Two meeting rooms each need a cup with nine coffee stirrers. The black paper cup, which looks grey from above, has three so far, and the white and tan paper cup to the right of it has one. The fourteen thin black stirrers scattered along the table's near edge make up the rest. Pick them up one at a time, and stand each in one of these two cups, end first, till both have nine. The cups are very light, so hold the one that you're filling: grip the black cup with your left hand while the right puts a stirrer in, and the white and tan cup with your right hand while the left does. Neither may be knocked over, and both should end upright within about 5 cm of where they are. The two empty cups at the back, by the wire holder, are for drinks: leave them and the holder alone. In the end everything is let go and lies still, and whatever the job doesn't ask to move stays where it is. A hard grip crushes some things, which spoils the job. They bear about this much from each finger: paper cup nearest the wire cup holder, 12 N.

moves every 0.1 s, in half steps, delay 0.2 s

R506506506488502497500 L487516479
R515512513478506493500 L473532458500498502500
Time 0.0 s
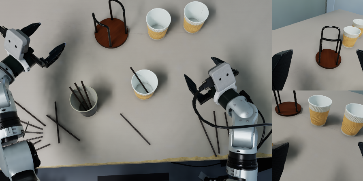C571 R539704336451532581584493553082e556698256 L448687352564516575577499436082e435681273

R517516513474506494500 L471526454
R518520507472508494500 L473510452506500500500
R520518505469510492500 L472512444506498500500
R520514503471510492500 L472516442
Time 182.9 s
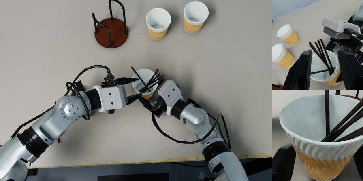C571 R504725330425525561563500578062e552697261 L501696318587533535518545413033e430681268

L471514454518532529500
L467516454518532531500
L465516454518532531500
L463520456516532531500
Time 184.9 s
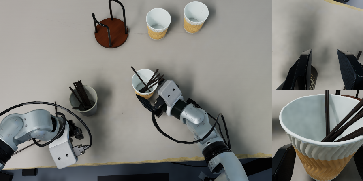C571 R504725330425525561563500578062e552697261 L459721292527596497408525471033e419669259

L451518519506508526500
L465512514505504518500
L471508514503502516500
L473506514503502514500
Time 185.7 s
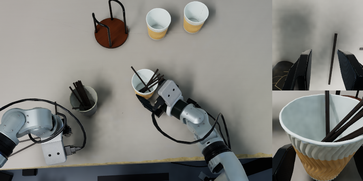C571 R504725330425525561563500578062e552697261 L449726295506600500402506483033e421669262

L479504511503500510500
L481502511503498508500
L486502507502498506500
L490500505
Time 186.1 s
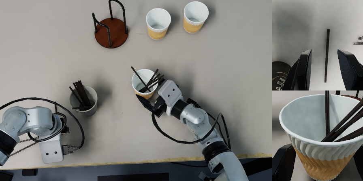C571 R504725330425525561563500578062e552697261 L446727297500600502401501486033e421670262

L492498504
L492498503
L494498502
L494498502
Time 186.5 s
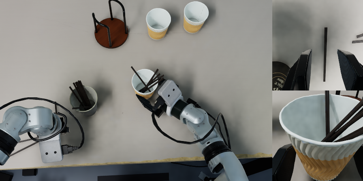C571 R504725330425525561563500578062e552697261 L446727297499600502401499486033e421670263

L496498502
hold
hold
hold
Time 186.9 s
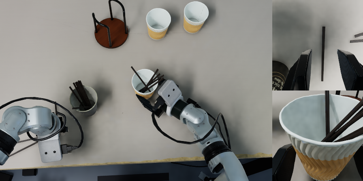C571 R504725330425525561563500578062e552697261 L445727297498600502401498485033e421670263

L500512500500500500488
L500522500500498500488
L500528500500498500493
L500526500
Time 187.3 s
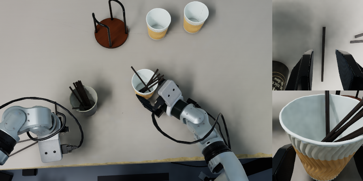C571 R504725330425525561563500578062e552697261 L445728297498600502401499485025e421670263

L500522500
L500522500
L502522498
L502522498
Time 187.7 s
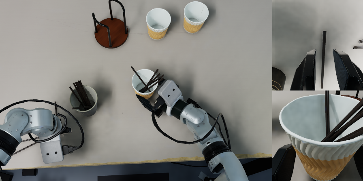C571 R504725330425525561563500578062e552697261 L445731297499600502401499484021e422672263

L500518498
L500512498
L500508496
L502506496
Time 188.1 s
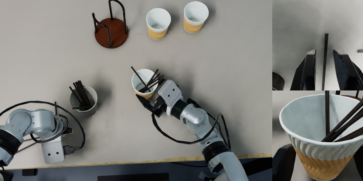C571 R504725330425525561563500578062e552697261 L445734298499600502401499484021e422673263

L500506496
L502506496
L502504496
L502502496
L502502496
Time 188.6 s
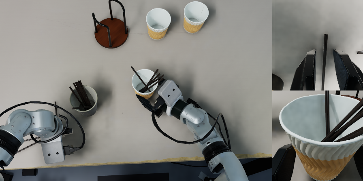C571 R504725330425525561563500578062e552697261 L445734298498600502401499484021e422673263

L500502496
L500502496
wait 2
L500502498500500500479
L500502498500500500479
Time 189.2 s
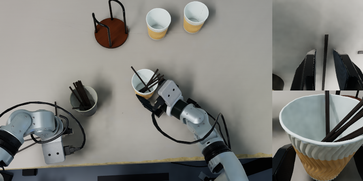C571 R504725330425525561563500578062e552697261 L445734298498600503401499484021e422673263

L496502498500498502492
L494502498
L494502498
L494502498
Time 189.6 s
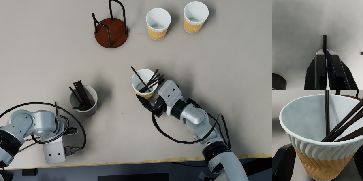C571 R504725330425525561563500578062e552697261 L446734297500600503401500484003e422673263

L494502498
L494502498
L494468498
L494432498
L500438500
L506466502
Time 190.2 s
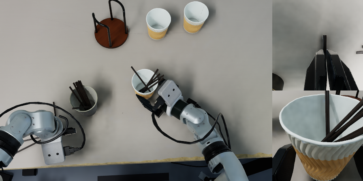C571 R504725330425525561563500578062e552697261 L445732297498600503401498483003e422673263

L506488504
L502490506
L503490508
L503490508
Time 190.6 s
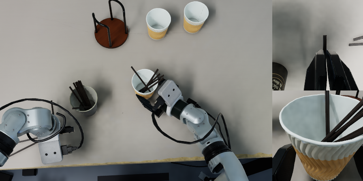C571 R504725330425525561563500578062e552697261 L445727296498600501401498483003e421670262

L501492508
L500496504
L498498502
hold
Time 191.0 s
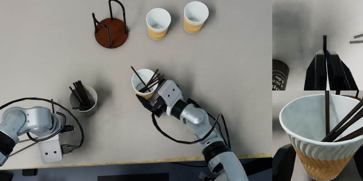C571 R504725330425525561563500578062e552697261 L445726297499600502401499483003e421669262

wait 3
L503464508503488492498
L503428514505476484498
L509406515506468476498
L517404513506466470498
L523408513506466468498
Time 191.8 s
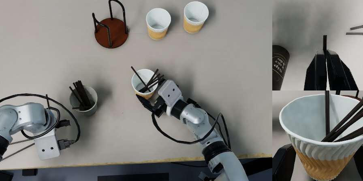C571 R504725330425525561563500578062e552697261 L445718299503600506403504475003e420665261

L527408512506468466498
L541418515504472464498
L551422517502474462498
L563436518497478458498
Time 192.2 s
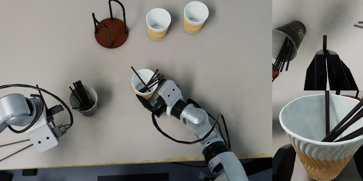C571 R504725330425525561563500578062e552697261 L448702302519597512413522457003e418659257

L569444520495480456498
L577456519491482456498
L580458523489484457498
L553474515492488470498e509494515
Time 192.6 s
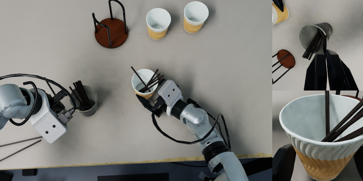C571 R504725330425525561563500578062e552697261 L458691305539591516426541446003e419658258

L553476515492490470498e511494517
L557480516488488467498
L577478519481488459498
L575474521481486459498
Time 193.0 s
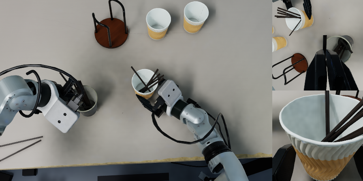C571 R504725330425525561563500578062e552697261 L469685308555582516440552439003e421657262

L575476521481486459498
L573478519479486459498
L573480519478488461498
L571484520476488461498
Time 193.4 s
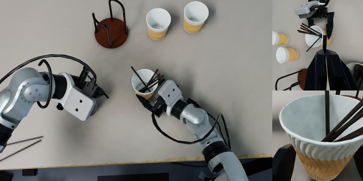C571 R504725330425525561563500578062e552697261 L482682311572568512457557430003e425660267

L569488520474488462498
L567488518474486464498
L565490518472486464498
L563492520472486466498
